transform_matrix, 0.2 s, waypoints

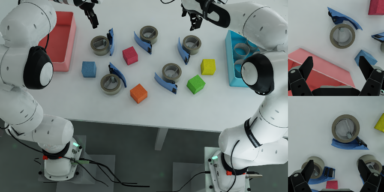R 601 -159 189, -1 9 -100, -89 -46 -3, 88. L 557 308 203, 0 0 -100, -84 -55 -1, 88. Camera -246 -4 1195, 40 2 -92, 8 -100 1
right matrix: 0.459 -0.889 -0.008 0.601 -0.885 -0.458 0.086 -0.159 -0.080 -0.032 -0.996 0.189; gripper: 0.088
left matrix: 0.546 -0.838 0.003 0.557 -0.838 -0.546 0.004 0.308 -0.002 -0.005 -1.000 0.203; gripper: 0.088

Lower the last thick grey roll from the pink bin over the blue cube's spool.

right matrix: 0.451 -0.893 0.001 0.590 -0.893 -0.451 0.019 -0.185 -0.017 -0.009 -1.000 0.203
left matrix: 0.546 -0.838 0.004 0.557 -0.838 -0.546 0.004 0.308 -0.002 -0.005 -1.000 0.204
